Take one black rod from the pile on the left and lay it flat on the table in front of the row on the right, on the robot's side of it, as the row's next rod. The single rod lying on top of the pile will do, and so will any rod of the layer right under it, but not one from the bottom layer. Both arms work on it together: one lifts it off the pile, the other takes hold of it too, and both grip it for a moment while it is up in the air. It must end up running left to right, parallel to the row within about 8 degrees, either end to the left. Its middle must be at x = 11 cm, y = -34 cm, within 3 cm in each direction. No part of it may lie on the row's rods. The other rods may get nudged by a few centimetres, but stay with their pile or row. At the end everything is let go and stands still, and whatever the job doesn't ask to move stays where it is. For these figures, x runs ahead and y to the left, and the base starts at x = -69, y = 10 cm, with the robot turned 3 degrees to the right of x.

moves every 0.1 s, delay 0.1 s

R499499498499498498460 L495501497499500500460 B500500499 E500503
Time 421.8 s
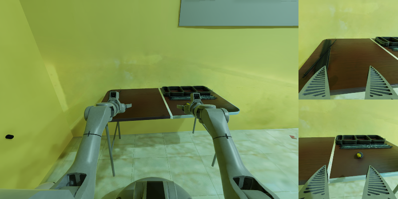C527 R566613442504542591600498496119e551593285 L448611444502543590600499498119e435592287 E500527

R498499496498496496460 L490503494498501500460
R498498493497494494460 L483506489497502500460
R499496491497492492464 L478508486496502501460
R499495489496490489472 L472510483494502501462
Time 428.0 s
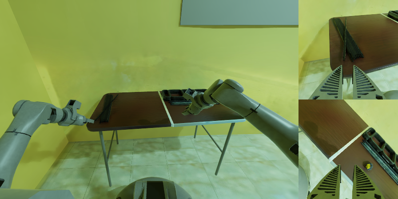C527 R559608423486571569563453562038e600574297 L401625416511569572599501485029e397573275 E500527

B521496500
B521496500
B522495500
B522495500
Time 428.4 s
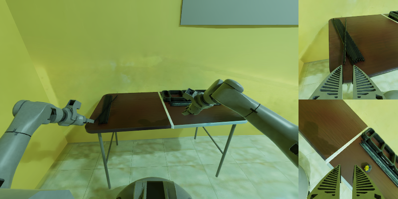C527 R555611424487571569564453561038e595576298 L397627419512569572599501483029e392576278 E500527

B522495500
B522496500
B522496500
B521496500
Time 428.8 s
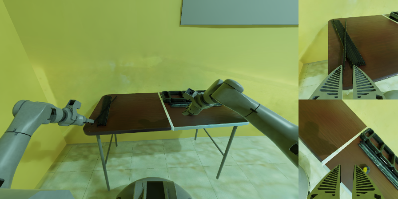C527 R559611420486571569564453561038e600576294 L401627414511569572599501484029e397576273 E500527

B521496500
B521496500
B521496500
B522496500
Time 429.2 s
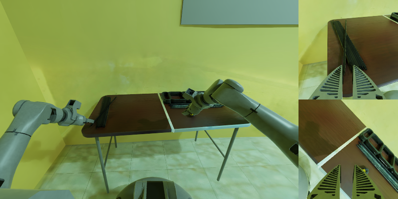C527 R559609420486571569564453561038e600574295 L401626414511569572599501484029e398574273 E500527

B522495500
B522495500
B522495500
B522496500
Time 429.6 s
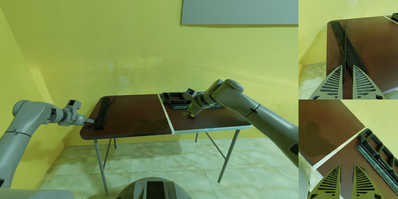C527 R559609423486571569564453561038e599574296 L401626416511569572599501484029e396574276 E500527

B521496500
B521496500
B521496500
B521496500
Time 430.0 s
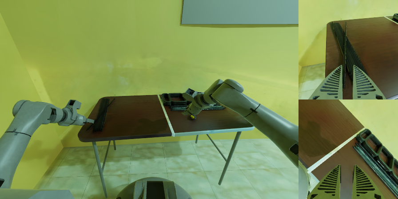C528 R562608421486571569564453561038e602574294 L404625415512569572599501484029e399574274 E500527

B522496500
B522496500
B522495500
B522495500
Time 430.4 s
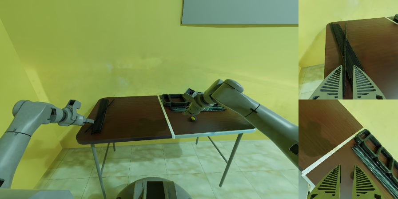C527 R559607417486571569563453562038e600572291 L401623409511569572599501485029e397572269 E500527

B522495500
B522496500
B522496500
B521496500
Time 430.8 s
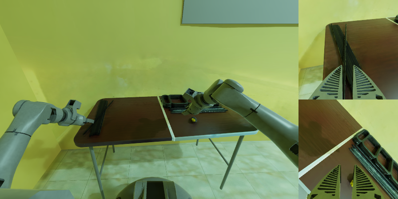C527 R561609422486571569564453561038e601574296 L403625416511569572599501484029e399574275 E500527

B521496500
B521496500
B521496500
B522496500
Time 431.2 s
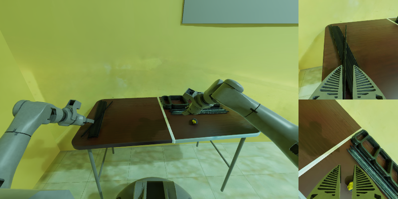C527 R555608418486571569564453561038e596573292 L397624412511569572599501484029e393573271 E500527

B522495500
B522495500
B522495500
B522496500
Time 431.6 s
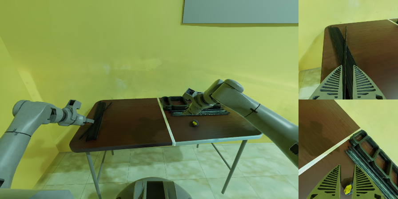C528 R560611420487571569564453561038e600577294 L402628415512569572599501483029e397577274 E500527

B521496500
B521496500
B521496500
B521496500
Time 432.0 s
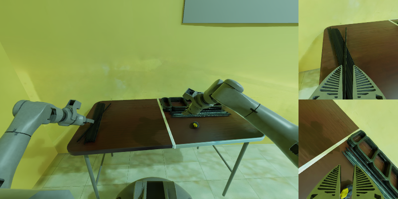C528 R559611420486571569563453562038e600576294 L401628412511569572599501485029e397576271 E500527

B522496500
B522496500
B522495500
B522495500
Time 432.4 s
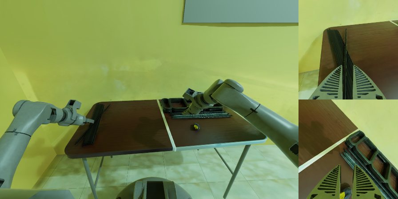C528 R563612424486571569564453561038e604577298 L405629417511569572599501484029e401577276 E500527

B521495500
B521496500
B521496500
B522496500
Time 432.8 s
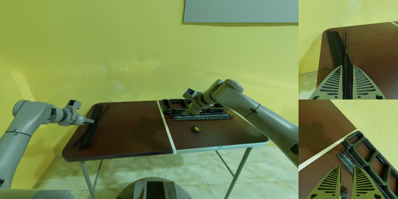C528 R561613424487571569564453561038e600578297 L403629419512569572599501483029e397578278 E500527

B522496500
B517496500
B512497500
B507497500
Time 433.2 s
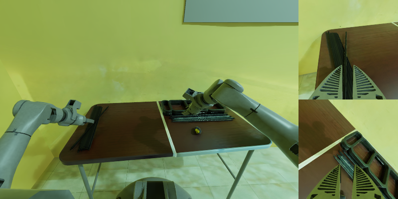C527 R560607423486571569563453562038e601572297 L402623416511569572599501484029e398572275 E500527

hold
hold
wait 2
L500503501499500500500
L499505502
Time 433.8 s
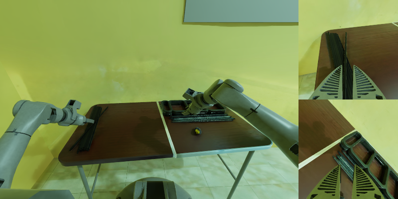C527 R555607420486571569564453561038e596573294 L397624414511569571599500484029e393572273 E500527

L497504503
L497503504
L498504504
L498504503
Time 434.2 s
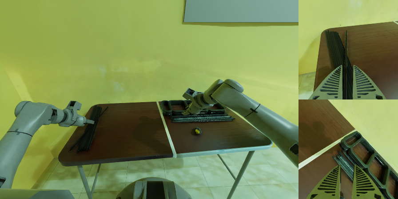C527 R555607420486571569564453561038e596573294 L397627414511570571599500484029e393572274 E500527

L498504503
L498505503
L498504503
L499505503499500501500e497495502
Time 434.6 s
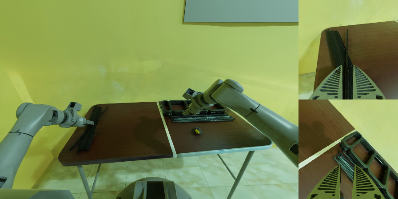C527 R555607420486571569564453561038e596573294 L396629415511570571599500484029e393572274 E500527

L499505503e497495502
L496501503
L498501502
L500502501
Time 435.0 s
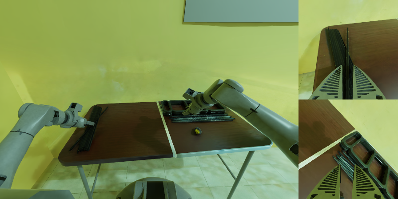C527 R555607420486571569564453561038e596573294 L395631416511571570599501484029e392571275 E500527

L500503501
L500505500
L500505500
L500505500
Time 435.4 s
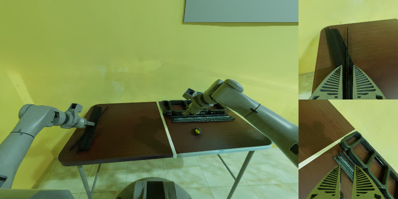C527 R555607420486571569564453561038e596573294 L395632416511570570599501484029e393571275 E500527

L499505500
L499505500
L499505499
L500500500
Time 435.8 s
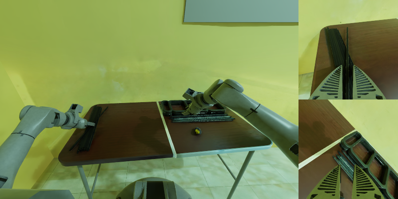C527 R555607420486571569564453561038e596573294 L396633417511570571599501484029e393571275 E500527

hold
hold
hold
hold
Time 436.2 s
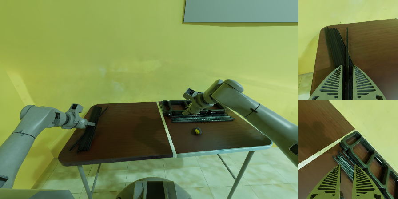C527 R555607420486571569564453561038e596573294 L396633417511570571599501484029e393571275 E500527

L499501500500500500471
L500501500501500500471
L500500500501500500489
L501500500500500500494
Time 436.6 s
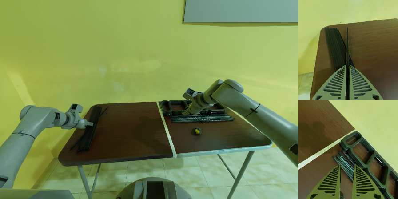C527 R555607420486571569564453561038e596573294 L396633417511570571599501484007e393571275 E500527

L500500500500500500494
L500500500500500500493
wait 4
R500500500500499499500 L501491500
R500500500499499498500 L503482500
R500499500498497496500 L508476501501506501494
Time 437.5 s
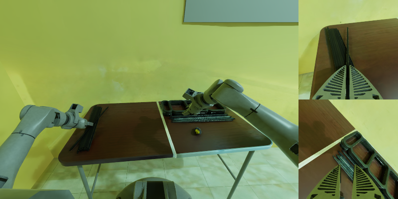C527 R555608420486571569563453562038e596572294 L396632416511570570599501484007e392571275 E500527

R503498501498495494500 L512475502501511503494
R504498502497493492500 L515477502502515505494
R504496503497492491500 L518476503503518506494
R504493504497491490500 L522480502503520506494
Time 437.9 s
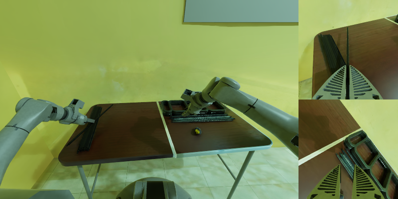C527 R554609418486576564554452569038e598567297 L402624416519570569595506468007e388565276 E500527

R504493504496490490500 L523481502504519506494
R501492504496489489500 L525483502504518506494
R498492504497489488500 L530486502504519505494
R493492503497489489500 L533487503505519505494
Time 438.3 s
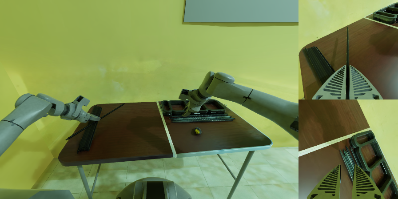C527 R554610418489582556535451580038e600558303 L413619415532570564582514444007e384557277 E500527

R489492501496489489500 L534488503505518505494
R492492502498493493500 L522491502503512503494
R490492502499494494500 L522491503503511502494
R488499498497492492500 L531493502504514503494
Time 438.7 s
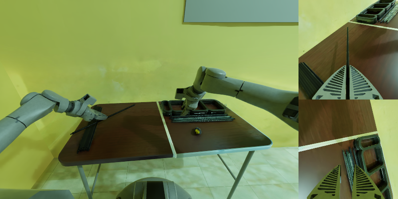C527 R550608418493586551519451585038e599551308 L425617415542569560567521429007e384554280 E500527

R488497499497493494500e494480512 L528493502504512502494
R488494500498494495500e495479512 L528493503504511502494
R487493501499495495500 L534495502504514502494
R486495499498495495500 L532494502504513502494
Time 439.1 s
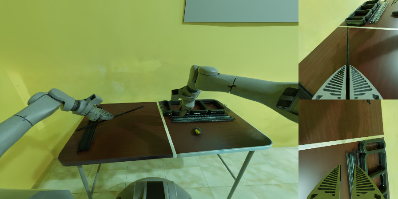C527 R546609416496589546507454589038e596545312 L436616415549568555553526420007e385553283 E500527

R488498498498496496500 L531493503505512502494
R488498498499496496500e494484509 L535495502505513501494
R488499497499497496500e495483508 L535495501504513501494
R489493501 L535495502504513501494
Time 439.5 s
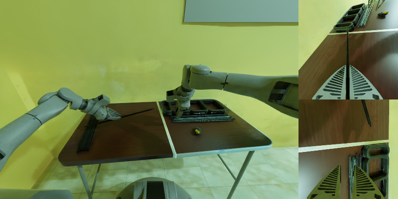C527 R540609414498590543499457590038e593541316 L449616415557566549538532413007e388554288 E500527

R490495500 L537495503505513501494
R491501497 L536495503505513501494e510494519
R491501497e497490504 L537495502504513501494e511492521
R492501497e498489504 L536491505505513500494
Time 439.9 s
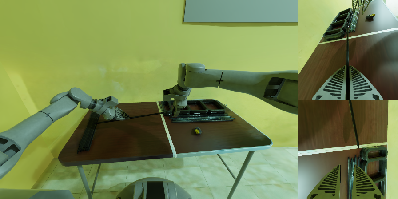C527 R536609414499590543499457590038e591539318 L463617414563566541521536409007e393553295 E500527

R493495501 L538492504505513500494
R495500500 L539495503504511500494
R497505499 L540495503504509500494
R499506500 L540496502503508499494
